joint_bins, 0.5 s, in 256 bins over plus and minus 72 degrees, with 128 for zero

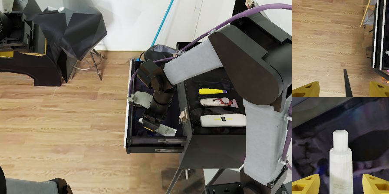R joints 33 115 62 -31 -8 -27, 282 -15 -29, 2 18 -98, 87 -48 -8, 46. L joints 12 78 97 -83 6 11, 276 271 305, 44 -1 -90, -1 -100 0, 52. Camera -79 45 563, 62 -6 -78, -10 -100 0

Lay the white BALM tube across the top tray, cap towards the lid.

128 129 126 131 128 128 127 128 128 128 128 128 128 144
